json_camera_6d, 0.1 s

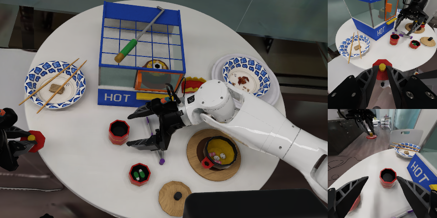R -89 57 869, -93 22 31, -2 -85 53, 69. L -317 71 760, 36 1 93, 68 69 -27, 16. Camera 856, 19 -52 -83
{"right": {"position": [-0.089, 0.057, 0.869], "rotation": [-0.378, -0.489, -0.787, -0.018, -0.846, 0.534], "gripper": 0.069}, "left": {"position": [-0.317, 0.071, 0.760], "rotation": [0.646, -0.727, -0.235, 0.676, 0.687, -0.267], "gripper": 0.016}}

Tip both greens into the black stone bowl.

{"right": {"position": [-0.072, 0.079, 0.858], "rotation": [-0.374, -0.427, -0.823, -0.145, -0.850, 0.507], "gripper": 0.070}, "left": {"position": [-0.317, 0.071, 0.760], "rotation": [0.645, -0.727, -0.234, 0.676, 0.686, -0.268], "gripper": 0.000}}
